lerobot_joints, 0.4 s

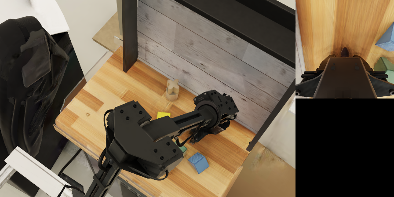R joints -15 31 12 19 55 54, 340 -48 17, -3 26 -96, -99 -15 -1, 31. Camera 14 -150 853, 35 25 -90, 58 -82 0
{"j1.pos": -15.3, "j2.pos": 30.5, "j3.pos": 11.6, "j4.pos": 19.0, "j5.pos": 55.2, "j6.pos": 54.0, "grip.pos": 56}

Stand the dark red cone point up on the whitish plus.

{"j1.pos": -13.3, "j2.pos": 26.6, "j3.pos": 11.7, "j4.pos": 12.3, "j5.pos": 56.8, "j6.pos": 58.8, "grip.pos": 21}
